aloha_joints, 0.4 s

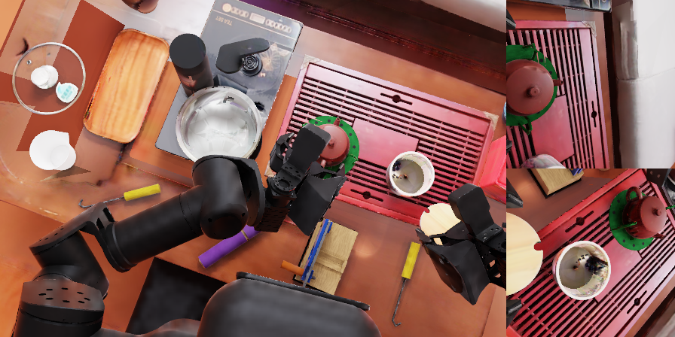R joints -59 -88 106 -126 -62 24 -3, 302 -288 159, 35 35 -87, 71 -71 0, 85. L joints -9 22 -50 -113 59 43 51, 386 -40 154, 65 -30 -70, -36 -93 7, 103. Camera 156 37 1252, 15 3 -99, 21 -98 0
[-0.154, 0.389, -0.880, -1.977, 1.034, 0.755, 0.889, 0.99, -1.037, -1.528, 1.850, -2.192, -1.084, 0.426, -0.051, 0.81]

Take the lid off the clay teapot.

[-0.233, 0.378, -0.963, -1.947, 1.076, 0.783, 0.955, 0.99, -1.037, -1.528, 1.850, -2.192, -1.084, 0.426, -0.051, 0.69]
